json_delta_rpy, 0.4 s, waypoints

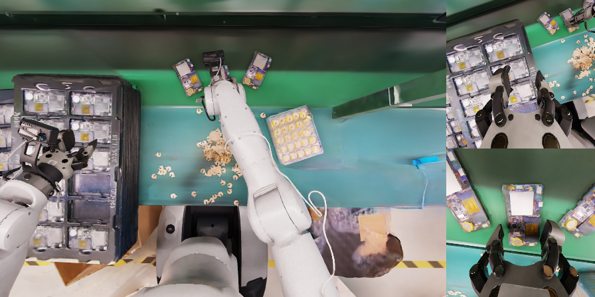R 574 -48 6, 37 6 -93, 16 -99 0, 79. L 374 310 241, 64 -20 -74, -29 -96 1, 49. Camera 367 -63 854, -2 1 -100, 1 -100 -1

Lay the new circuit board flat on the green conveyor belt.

{"right": {"position": {"x": -16.5, "y": -4.0, "z": 62.3}, "rotation": {"roll": -0.1, "pitch": -0.3, "yaw": 0.1}}, "left": {"position": {"x": 0.1, "y": -0.1, "z": -0.1}, "rotation": {"roll": 0.0, "pitch": -0.1, "yaw": 0.0}, "grip": 0.41}}
